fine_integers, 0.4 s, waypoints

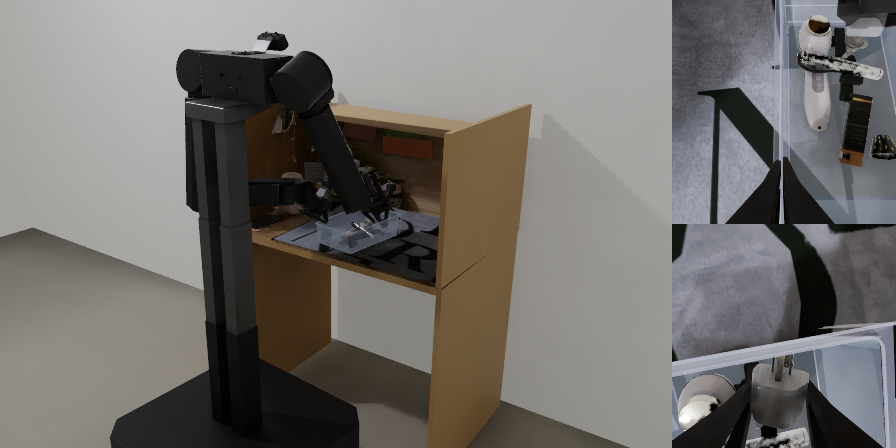R 576 -121 45, 29 -19 -94, -24 -96 13, 40. L 418 -9 73, 62 -4 -79, -7 -100 -1, 1. Base. Camera -1096 -1337 795, 72 61 -34, 65 -76 0
57648,-12100,4541,29219,-3224,4714,3957,41836,-859,7257,29491,-1095,10218,120,0,0,0

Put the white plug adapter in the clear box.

57607,-12168,4206,29215,-3230,4696,5475,41829,-850,7261,29461,-1058,10178,17,-2,-1,0
